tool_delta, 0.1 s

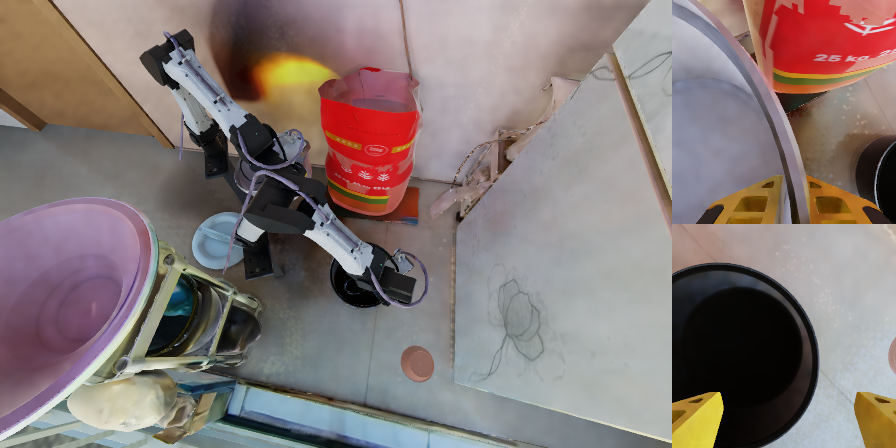R 105 795 196, 27 94 19, 58 0 -81, 73. L -142 666 500, 39 83 40, 81 -10 -58, 7. Camera 1050, -4 90 44, 100 5 0

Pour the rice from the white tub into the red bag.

R500500500500500500501 L476486543513501504493
